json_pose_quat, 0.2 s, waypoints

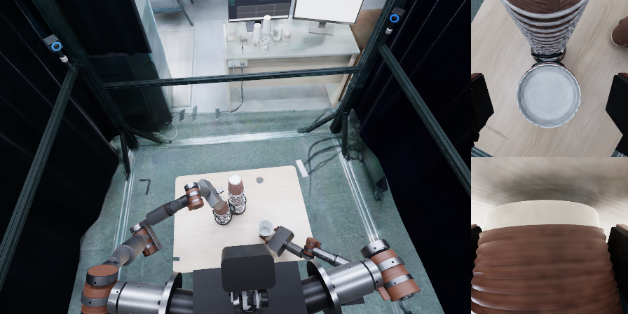R 325 -153 30, 61 61 -52, -71 71 0, 69. L 451 85 295, 20 -35 -92, -87 -50 -1, 72. Camera -83 15 1514, 53 -2 -85, -8 -100 -3
{"right": {"position": [0.325, -0.153, 0.030], "rotation": [0.455, -0.334, 0.804, 0.188], "gripper": 0.069}, "left": {"position": [0.451, 0.085, 0.295], "rotation": [0.100, 0.847, -0.490, 0.179], "gripper": 0.072}}

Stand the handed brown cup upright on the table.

{"right": {"position": [0.325, -0.153, 0.028], "rotation": [0.457, -0.335, 0.803, 0.188], "gripper": 0.067}, "left": {"rotation": [0.104, 0.847, -0.489, 0.181]}}
